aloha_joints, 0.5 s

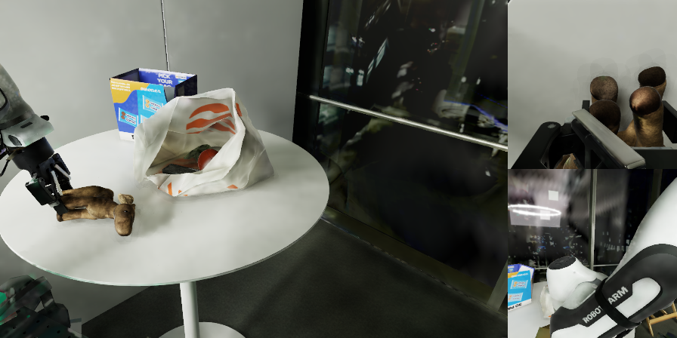R joints -51 -37 98 -144 29 143 77, 370 258 43, 18 -26 -95, 81 59 -1, 67. Camera -59 -393 481, 82 35 -45, 41 -91 3
[-0.891, -0.638, 1.707, -2.516, 0.512, 2.490, 1.336, 0.77]

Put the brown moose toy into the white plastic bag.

[-0.672, -0.571, 1.356, -2.535, 0.387, 2.328, 1.064, 0.31]
